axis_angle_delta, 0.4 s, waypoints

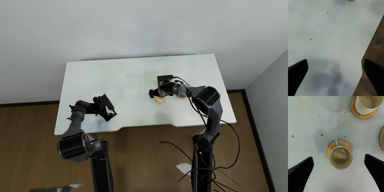R 329 -89 78, 30 4 -95, 6 -100 -2, 100. L 223 235 136, 31 -49 -82, -86 -51 -2, 100. Camera -186 48 1072, 45 -3 -89, -7 -100 -1

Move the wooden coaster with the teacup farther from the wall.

right position: 0.0 -0.4 -7.2; rotation: -0.68 0.71 0.16 1.0
left rotation: -0.22 -0.64 0.74 0.1
